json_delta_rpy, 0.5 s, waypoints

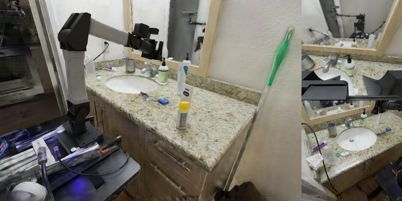R 519 23 190, 95 11 -31, 11 -99 -2, 74. Camera -175 -576 374, 66 60 -45, 68 -73 2

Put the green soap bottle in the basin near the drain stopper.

{"arm": {"position": {"x": 32.2, "y": 12.9, "z": -28.8}, "rotation": {"roll": 0.1, "pitch": -3.0, "yaw": 3.7}}}
